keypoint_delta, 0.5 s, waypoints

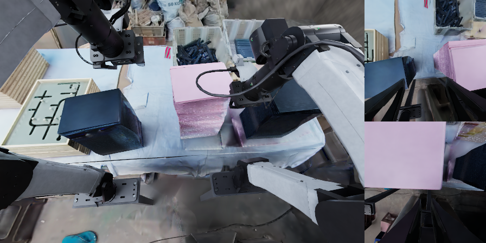R 176 371 284, -13 96 25, 97 8 21, 21. L -145 283 354, 8 89 45, 99 -11 4, 79. Camera 765, 2 86 51, 100 -3 0

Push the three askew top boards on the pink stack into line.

R426515493465512484600499491 L477463488492510507454487500
